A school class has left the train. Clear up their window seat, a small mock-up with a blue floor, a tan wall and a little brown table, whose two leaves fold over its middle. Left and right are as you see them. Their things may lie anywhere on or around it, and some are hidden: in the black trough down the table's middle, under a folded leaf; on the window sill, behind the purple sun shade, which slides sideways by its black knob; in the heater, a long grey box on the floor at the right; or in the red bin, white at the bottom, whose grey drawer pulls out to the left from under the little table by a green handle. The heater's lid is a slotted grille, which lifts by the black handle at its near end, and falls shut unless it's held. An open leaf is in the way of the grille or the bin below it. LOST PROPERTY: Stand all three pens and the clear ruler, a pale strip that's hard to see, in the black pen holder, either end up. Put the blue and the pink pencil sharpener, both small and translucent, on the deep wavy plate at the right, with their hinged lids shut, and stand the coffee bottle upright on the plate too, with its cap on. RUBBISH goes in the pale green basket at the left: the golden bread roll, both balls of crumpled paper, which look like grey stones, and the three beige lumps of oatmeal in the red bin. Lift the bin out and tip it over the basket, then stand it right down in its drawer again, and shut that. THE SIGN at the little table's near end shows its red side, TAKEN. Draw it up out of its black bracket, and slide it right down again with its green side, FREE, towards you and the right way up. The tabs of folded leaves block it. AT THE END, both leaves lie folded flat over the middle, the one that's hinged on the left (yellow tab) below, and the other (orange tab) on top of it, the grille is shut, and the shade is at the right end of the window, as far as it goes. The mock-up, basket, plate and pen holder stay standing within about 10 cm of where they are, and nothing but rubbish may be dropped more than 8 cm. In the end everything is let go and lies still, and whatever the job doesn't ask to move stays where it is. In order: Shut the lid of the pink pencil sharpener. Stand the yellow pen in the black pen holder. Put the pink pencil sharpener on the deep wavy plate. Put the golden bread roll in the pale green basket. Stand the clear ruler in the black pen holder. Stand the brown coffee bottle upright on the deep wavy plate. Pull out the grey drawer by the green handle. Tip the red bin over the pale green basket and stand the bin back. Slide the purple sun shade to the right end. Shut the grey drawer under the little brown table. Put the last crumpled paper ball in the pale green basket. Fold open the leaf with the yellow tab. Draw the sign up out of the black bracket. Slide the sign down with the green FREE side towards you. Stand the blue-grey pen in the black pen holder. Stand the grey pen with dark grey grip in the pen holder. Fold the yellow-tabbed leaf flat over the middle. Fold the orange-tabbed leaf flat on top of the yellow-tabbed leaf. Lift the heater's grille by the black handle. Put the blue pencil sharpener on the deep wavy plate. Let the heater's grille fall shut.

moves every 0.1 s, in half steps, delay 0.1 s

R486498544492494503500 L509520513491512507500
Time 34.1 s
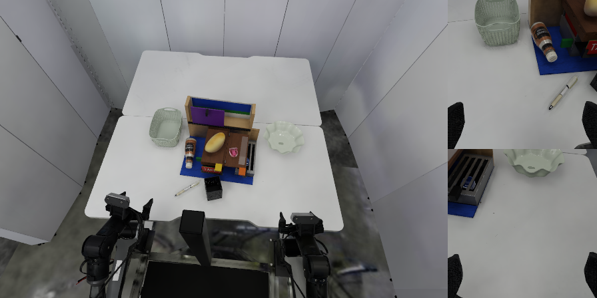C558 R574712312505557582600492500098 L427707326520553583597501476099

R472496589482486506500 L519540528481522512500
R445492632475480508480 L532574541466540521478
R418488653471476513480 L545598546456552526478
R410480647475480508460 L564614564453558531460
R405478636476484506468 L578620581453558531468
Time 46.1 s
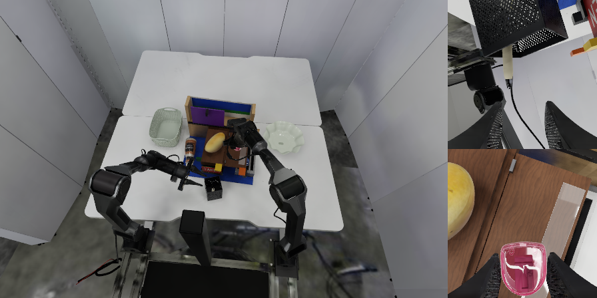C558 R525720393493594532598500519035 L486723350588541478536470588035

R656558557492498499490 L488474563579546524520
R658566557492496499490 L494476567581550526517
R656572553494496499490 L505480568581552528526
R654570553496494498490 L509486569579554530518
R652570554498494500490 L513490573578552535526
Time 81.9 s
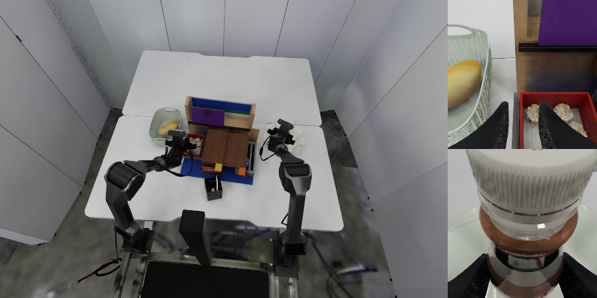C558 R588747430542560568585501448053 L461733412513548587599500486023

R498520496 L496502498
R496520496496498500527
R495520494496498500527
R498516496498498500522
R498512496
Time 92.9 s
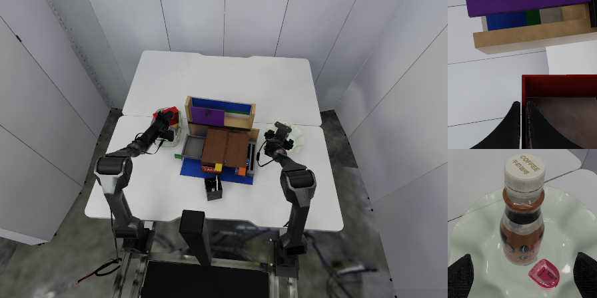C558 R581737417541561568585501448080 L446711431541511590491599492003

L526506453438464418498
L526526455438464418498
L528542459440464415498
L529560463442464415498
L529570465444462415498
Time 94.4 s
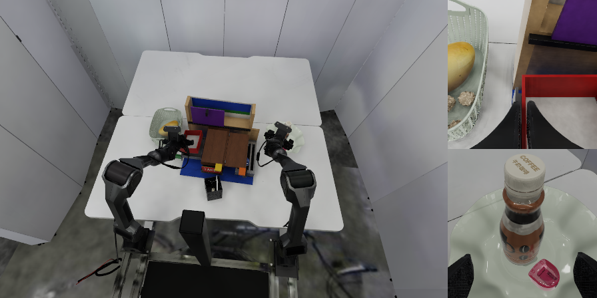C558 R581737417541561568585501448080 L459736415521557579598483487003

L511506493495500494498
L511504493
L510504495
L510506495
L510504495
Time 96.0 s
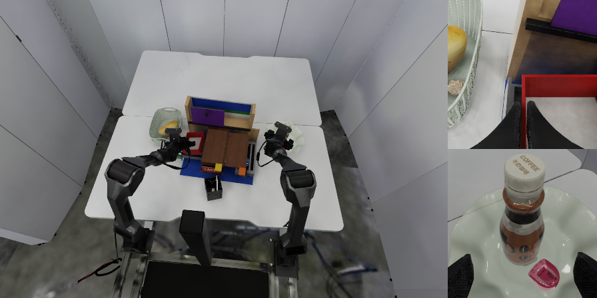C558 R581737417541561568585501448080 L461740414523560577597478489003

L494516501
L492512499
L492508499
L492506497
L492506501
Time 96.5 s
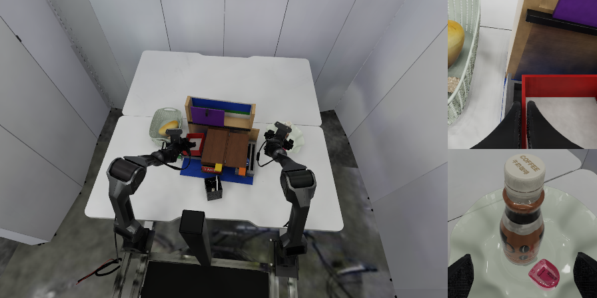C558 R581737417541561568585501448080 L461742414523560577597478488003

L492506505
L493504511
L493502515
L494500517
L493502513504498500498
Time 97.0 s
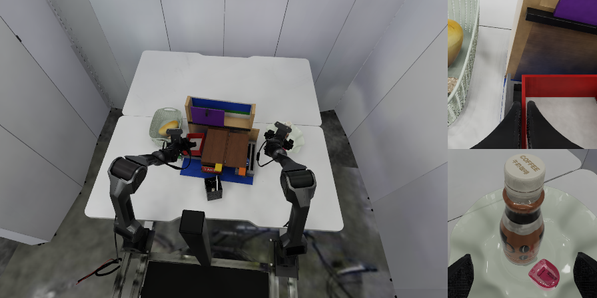C558 R581737417541561568585501448080 L462743415523560577597478488003

L493502509508498499498
L492502505512498499498
L488502503514496499498
L488504503516496498498
L488504501516496498498
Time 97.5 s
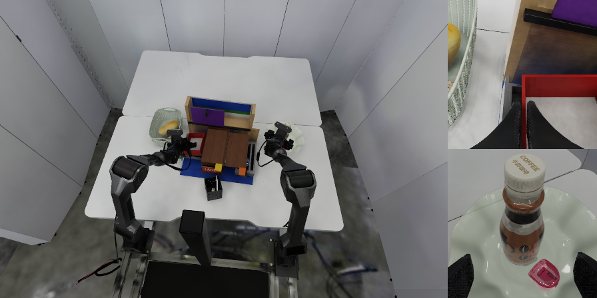C558 R581737417541561568585501448080 L462743415524557579597477487003

L488504501516498498498
L484502502514498501498
L480502502510498501498
L476502502506498501498
L474500501
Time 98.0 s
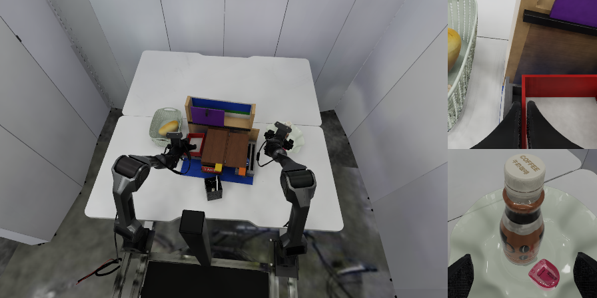C558 R581737417541561568585501448080 L462744415525550583596478485003

L476500500
L478500500
L482500500
L486498499
L488498499504496504498
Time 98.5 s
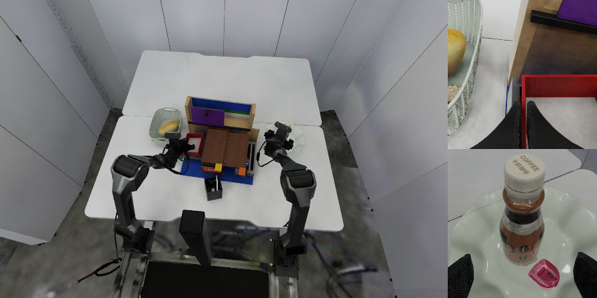C558 R581737417541561568585501448080 L460744415525550583596478485003

L488498499505496506498
L488498499505496512498
L494500499504496516498
L496500498504498518498
L496500500504498518498
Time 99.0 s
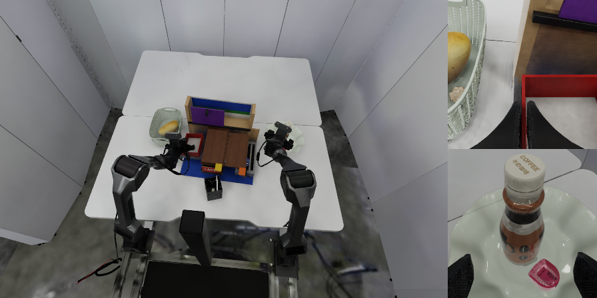C558 R581737417541561568585501448080 L459744415521550584598484485003

L498500502504498518498
L500500502504498518498
L500500502504498518498
L502502502504498516498
R475482488497486508500 L504504502501498512498
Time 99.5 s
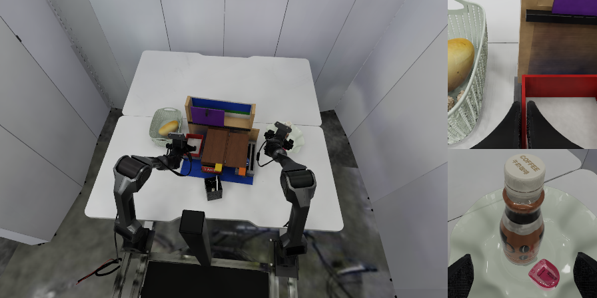C558 R581737417541561568585501448080 L460744415515550585599495485003

R448466479496474517500 L504504502501498508498
R405446469501450526495 L502504502500498504518
R374436464507432533495 L502504500500500502518
R359440472521422534486 L502504500500500502513
R358444482533422533489 L502504500
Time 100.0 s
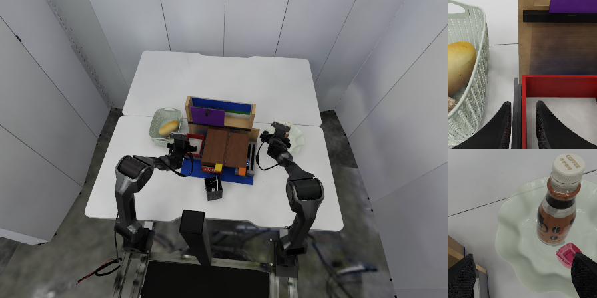C558 R567728411513565575595513472073 L460744415513550586599499486019

R363452493543432526481 L499490492
R403464499536456517486 L501488492
R400460504545462512493 L499474488498502502500
R378454508551474507486 L492456477495512511500
R350448511560482500486 L485442465490520517500
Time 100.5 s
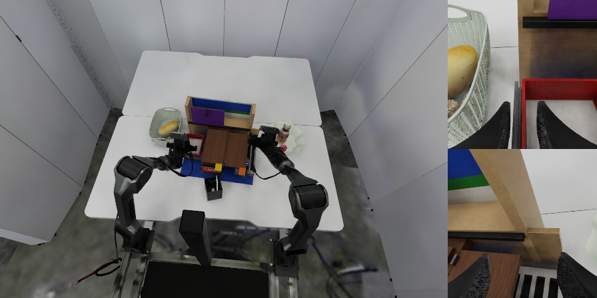C558 R543721409474545585594530514049 L460741415512549586599500486020

R341450515557504490486 L474448460481538530500
R347454519553522485493 L464462461474552541500
R354450524544540480500 L462482459468566545505
R362444525540552476500 L468488461466576547505
R378444526530560477500 L472498461468582543506
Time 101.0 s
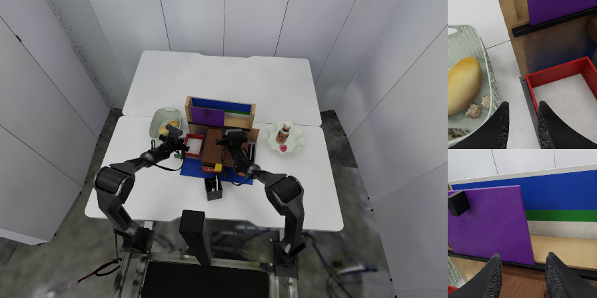C558 R507712412477515596597516520033 L455732409524564573588516456023

R396452524522564478500 L476504458470586539500
R433468519514554483500 L477512454469586535500
R463482512507542485500 L479522452469586533500
R491496507503526490500 L477538450465588532500
R509500507501516494500 L477548450463588530500
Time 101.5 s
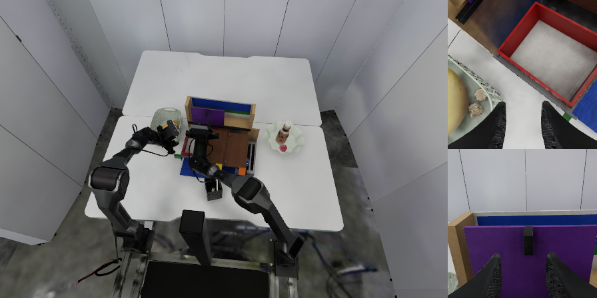C558 R485703416508501600600503492033 L450732403538583540544522413027

R513502505502510496500 L479552454462582526500
R510502503502508498500 L484554455464576522500
R510502503502506498500 L486544463471558515500
R511504505502506498500 L489532469477540510500
R508502503 L492516479486522505500
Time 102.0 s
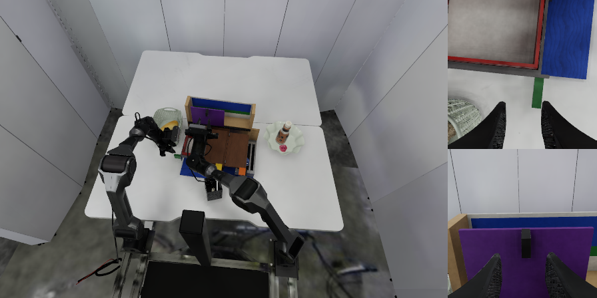C558 R485703416512501599599502488033 L447741398536593503494506400027

R504500502 L494506484490512503500
L499502486494506501500
L499502486494504501500
L499504486494504501500
L499504486494504501500
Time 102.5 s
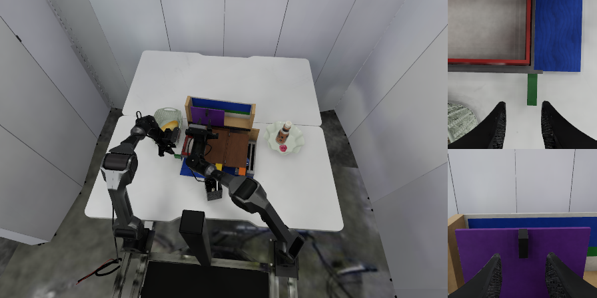C558 R486703416514500599599501486033 L447742397534594499488503401027

L499502488494504501500
L499502490
L499502494
hold
hold
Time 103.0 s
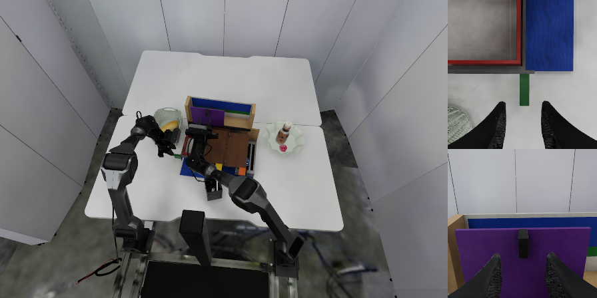C558 R486703416514500599599501486033 L447742395534594496486501401027

hold
R503500510 L504510500
R504502520 L506518499
R505502536 L512534499
R505502548 L516548498
R501504548 L518550498
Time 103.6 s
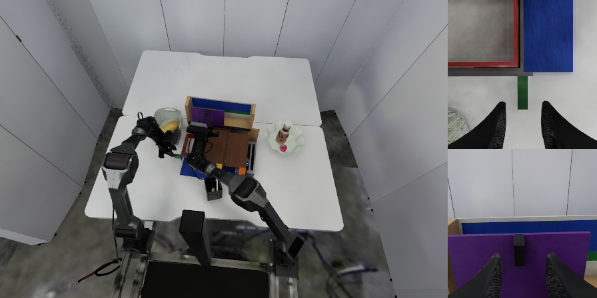C558 R487703420516499599599501484033 L447745394533594494485499401027

R498504542 L518544500
R497504530 L516532500
R494504521 L514522499
R491502511 L510512499
R490502505 L506506499
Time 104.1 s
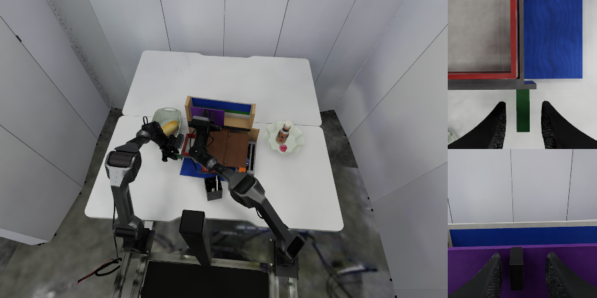C558 R489704427516499599599501484033 L449752394533594495485500401027

R490502501498496498467 L506504499502496498472
R492502501498496498467 L506504499502496498472
R492502501498496500482 L504502502500498498486
R492502501498496500491 L504502500500498498491
R494502501498496500491 L504502498500498498491
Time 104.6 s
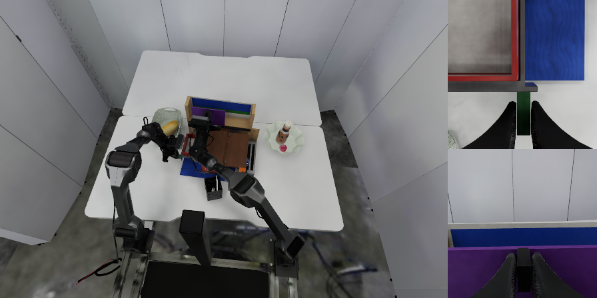C558 R488704428515500599599500485010 L450753394533594496486500401010

R496502500498498500491 L502502500500498500491
hold
hold
hold
hold
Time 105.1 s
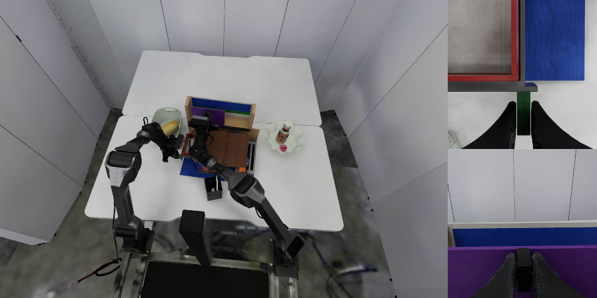C558 R488704428515500599599500485010 L450753394533594496486501401010

R518502496 L520500496
R534502495 L537500492
R563504490 L565500490
R579504488 L581500486
R591504487 L591500485
R593504487 L591500487
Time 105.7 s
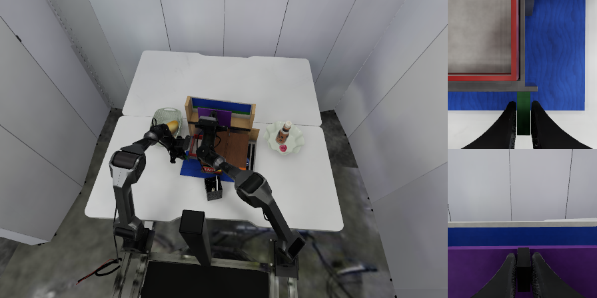C558 R498704426514501599599500486010 L460753393534594496486501401010

R593504487 L583500490498500500491
R591504487 L577500490
R581504488 L560500494
R571504489504500500491 L548500495
R556502493 L530500499
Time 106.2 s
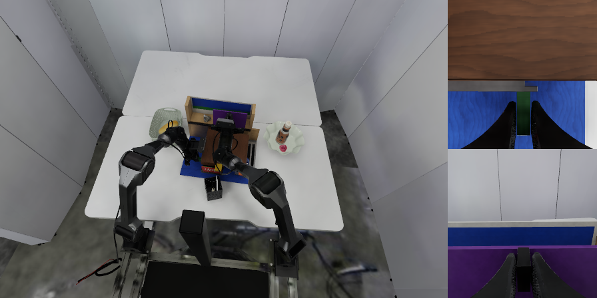C558 R515704424514501599599500486010 L476753391534594497486502401010

R544502494 L520500500
R530502495 L516500500
R522502496 L516500500
R520502496 L516500500500500500521
R520502496 L516500500500500500521
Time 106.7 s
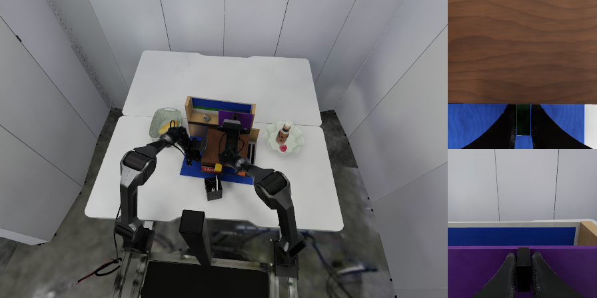C558 R520704423513501599599500487010 L478753390534594496486501401012

R520502496 L512500501500500500515
R520502498 L497492510
R520502496 L497488512
R520502496 L497488510
R520502496 L497490510
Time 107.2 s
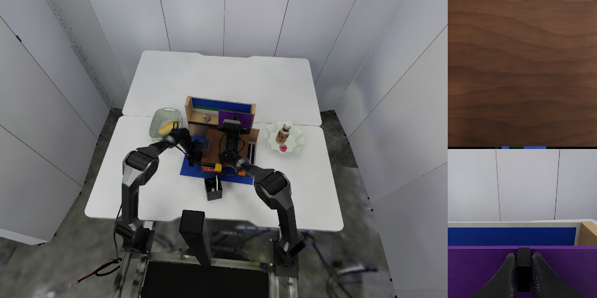C558 R520704423512501599599500488010 L480754389533594494487498401029

R520502496 L499492508
R520502496 L497494506
R520502496502504500523 L492486505
R520502496502504500523 L486478503
R518500498502504500517 L476462504
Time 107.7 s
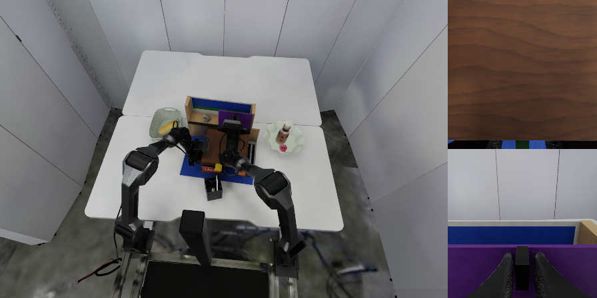C558 R521705423513502599599500487022 L480753390534594495486500401029

R508490499 L468452501
R495486490 L468460499
R492486481 L468472499
R485488465 L476488498
R477492454 L480498496
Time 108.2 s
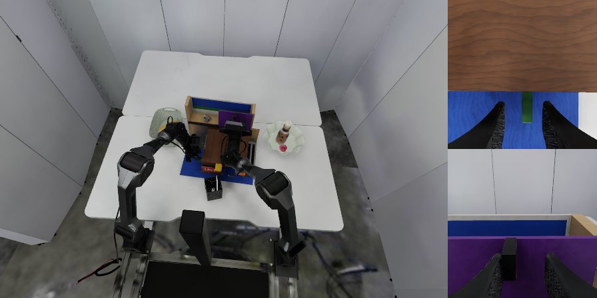C558 R523705421514501599599500486032 L477745391536593497487502401029

R480494458 L483502496
R479500468 L484504498
R486502481 L484504498
R491502491 L484504498
R491502495 L488504497
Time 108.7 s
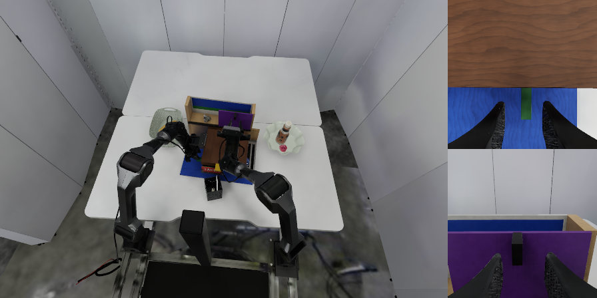C558 R521704415515499599599499485032 L477745391535594496486501401029

R492502497 L490502497
R492502497 L494502497
R492502497 L498502496
R492500499 L500504496
R496500498 L500504496
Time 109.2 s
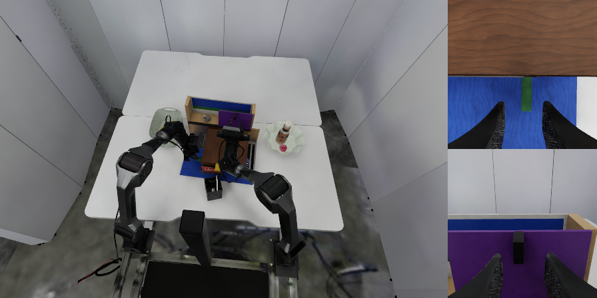C558 R520704415515500599599500485032 L475744391534594496487501401029

hold
hold
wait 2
R520508476490484497500 L492478525508484501500
R542516452480470496500 L485456548518468502500
R566528413463450496500 L484424582528442499524
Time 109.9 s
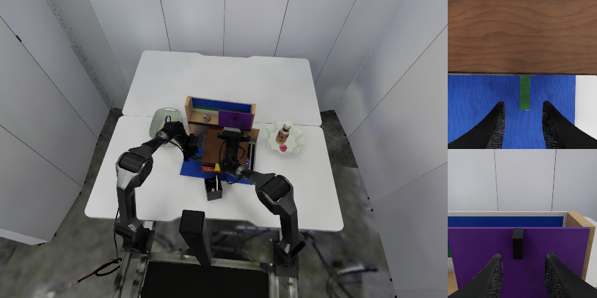C558 R521705412511503599599499489032 L474744391533594497489501401029

R582534390453436494500 L486402608538424496524
R581536365441442494500 L504398620539412488532
R576536352433452490500 L521404616536408480521
R568534353430470485500 L544418606533410471516
R568534357428486483500 L558426599531412465507
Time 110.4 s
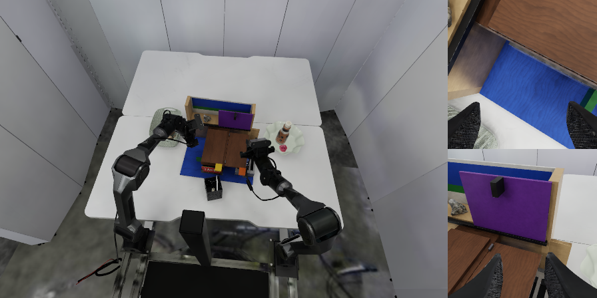C558 R538707388477535591597502524032 L473728410527590533541520411073

R564532391442500482500 L559442593528418461500
R559528422456508482500 L556454585524424459500
R541514462477508486500 L543466566519444466500
R525504486489506493500 L533472551516462474500
R514500499496504496500 L521480530511482485500
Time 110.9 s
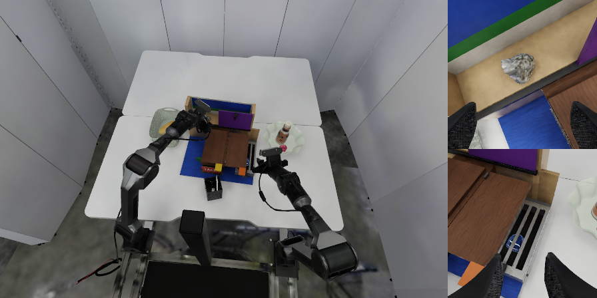C558 R548710369480564574597502525032 L482720426520579558583518447077

R508500501 L518486518509492489500
R506498501 L515488513507498493500
R506500501 L515488511508500495500
R504500502 L515492509506502495500
L515492509506502495500
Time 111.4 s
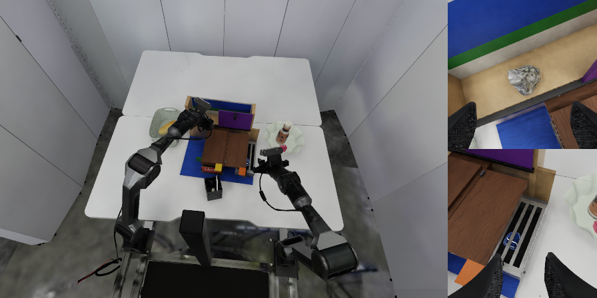C558 R548710369481565574597501524032 L483719428519577561587516453077

L513492507
L511494505
L504496502
hold
hold
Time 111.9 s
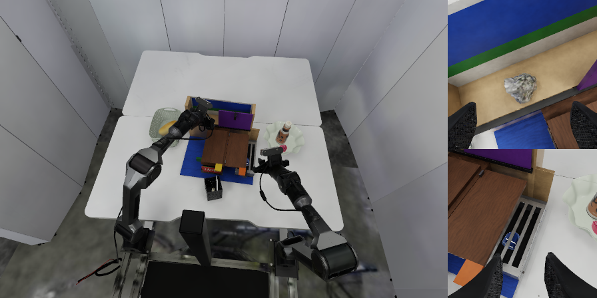C558 R549710369481565574597500524032 L485718429521575563587516453077

hold
L501510510
L504520520
L505534534
L506544544
L504544542
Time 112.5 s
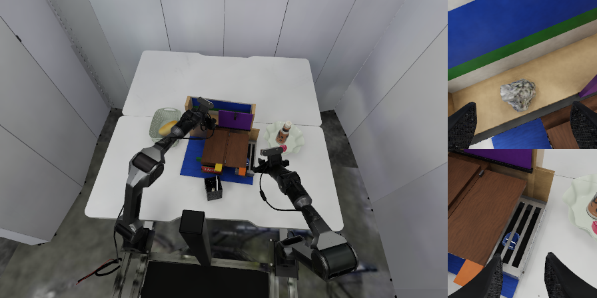C558 R549710369481565574597500524032 L486721432521575563587516453077

L501538536
L499524526
L496514520
L495504513
L495500509
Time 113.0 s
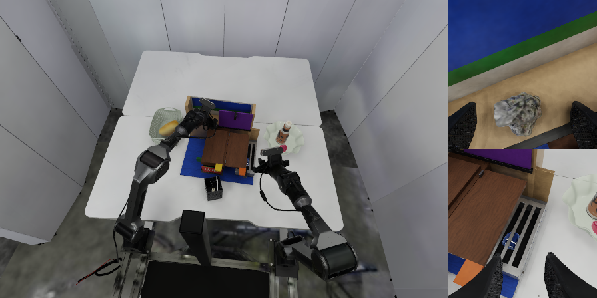C558 R549710369481565574597500524032 L488728437521575563587516453077

L492498505500500500460
L492498505500500500460
L492498505500500500460
L492498505500498502460
L492500503500498502468
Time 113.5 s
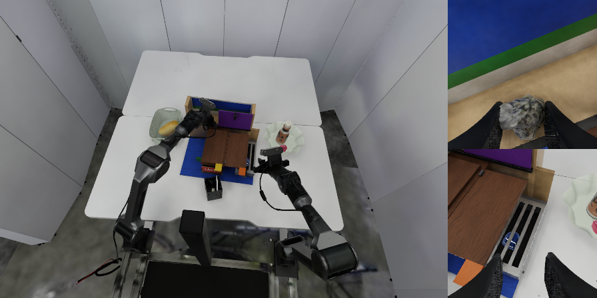C558 R549710369481565574597500524032 L488728438521575563587515453030

L492500503500498502473
L496502500500500502473
L496502498500500502473
L498484498
L498464498
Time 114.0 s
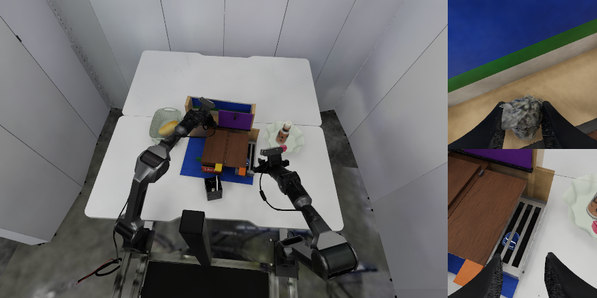C558 R549710369481565574597500524032 L487728438521575563587516453028

L498436496
L500416496
L499428494
L501448492
L503478494
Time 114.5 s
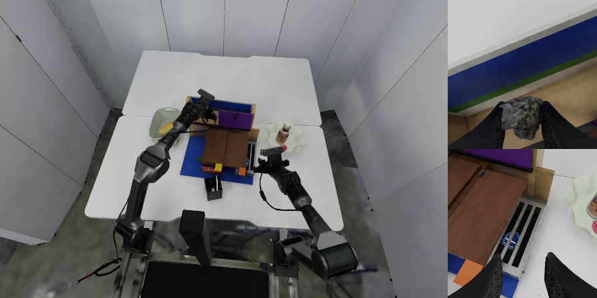C558 R549710369481565574597500524032 L486714439520574564587517454027

L503496494
L506504495
L506504495
L506504495
L506504495
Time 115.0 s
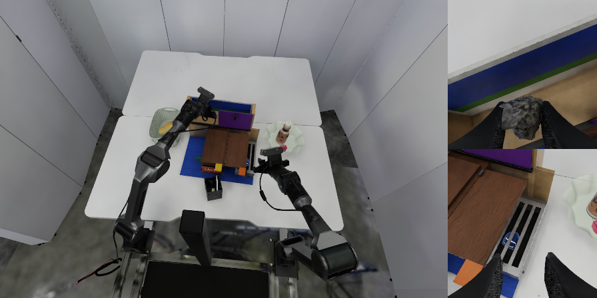C558 R549710369481565574597500524032 L486713438519574564587517454027

L506502497
L504502498
hold
hold
hold
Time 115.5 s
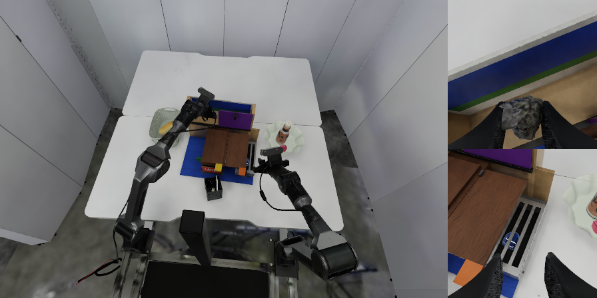C558 R549710369481565574597500524032 L486713438520575563587516453027

L480504476492500505490
L457508454485500510490
L415516432475500516490
L382516423470500521490
L354524446470498523490
L340530471474496523490
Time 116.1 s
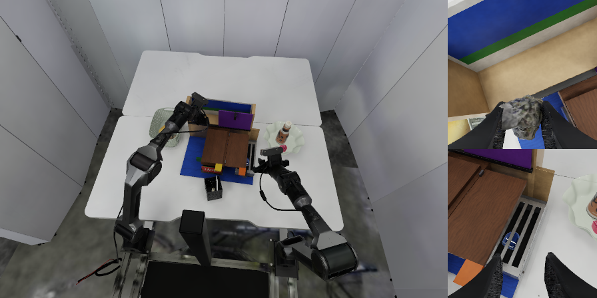C558 R549710369481565574597500524032 L474716427513584552585518450027

L340538506482496520490
L342544527488496517490
L355554542491498513490
L368570549493498511490
L404586544497498508490
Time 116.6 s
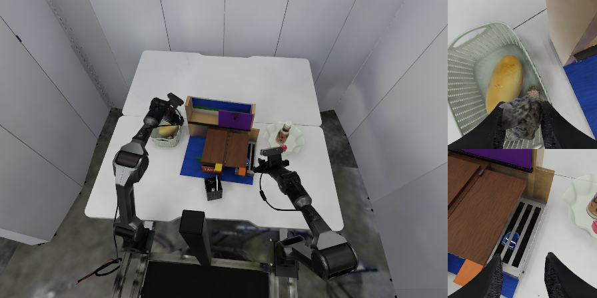C558 R549710369481565574597500524032 L443724430501591542584522450027

L433590539
L468580525
L483576514
L492556505
L494538503
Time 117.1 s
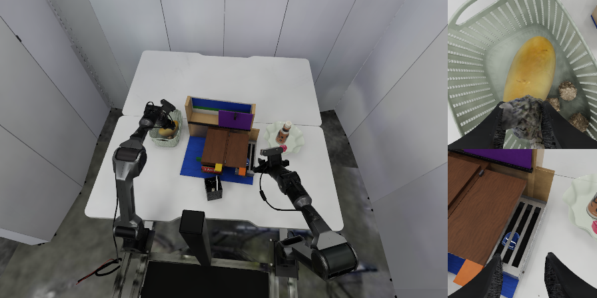C558 R549710369481565574597500524032 L432740435499591541583524450027

L494520503502500500534
L492510503502500502534
L492508501500498502527
L492506501500498500508
L492508499
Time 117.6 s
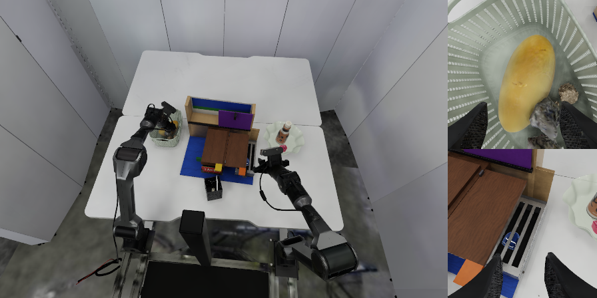C558 R549710369481565574597500524032 L432743436499591542583524450059

L492508499
L494506499
L496476500
L496450500
L496434498
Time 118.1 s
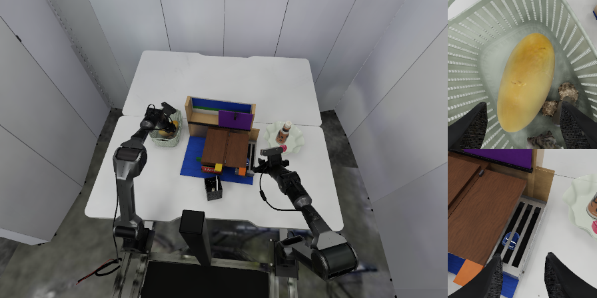C558 R549710369481565574597500524032 L432743435499591542583524450060

L498426498
L498442498
L500462498
L500478498
L500482498
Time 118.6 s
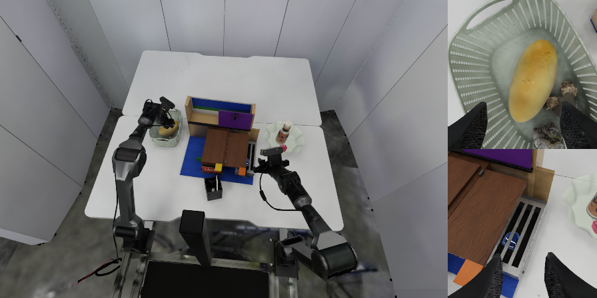C558 R549710369481565574597500524032 L432735436498591542583524450060

L500482500
L500482500
L502484500
L502488500
L502494500
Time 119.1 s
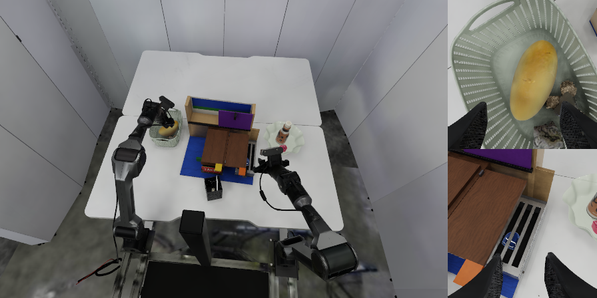C558 R549710369481565574597500524032 L432733435499591542583524450060

hold
hold
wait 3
L512492479507512507500
L526482457513522515500
L550472431525540526500
